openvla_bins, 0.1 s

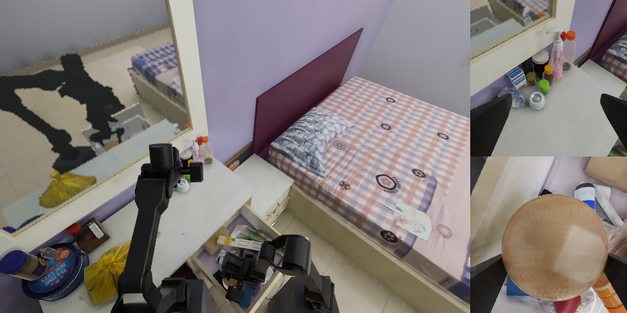R 2 495 895, -31 53 79, 33 -72 61, 85. L -195 39 747, -3 -18 98, 100 -3 3, 86. Camera 885, 0 -64 -77

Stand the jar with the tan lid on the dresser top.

127 128 128 128 128 128 255 128 128 128 128 128 128 255
